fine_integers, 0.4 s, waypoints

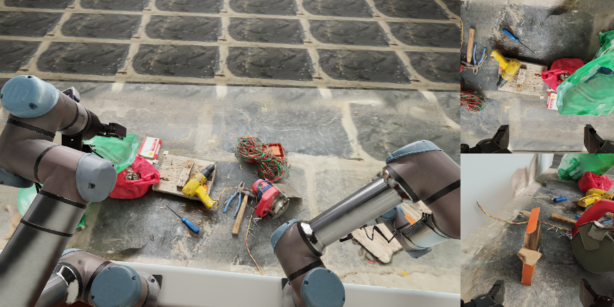R 314 -472 136, -6 81 -58, 98 16 12, 88. L 372 344 715, 44 2 -90, -1 100 1, 87. Camera -93 -15 1308, 57 -1 -82, 1 -100 2
31439,-47156,13641,-14637,-18349,-8817,8760,37220,34355,71475,-45,26906,206,8721

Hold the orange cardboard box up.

28200,-42873,8451,-14902,-16012,-8900,8760,37221,34355,71478,-45,26905,206,8721
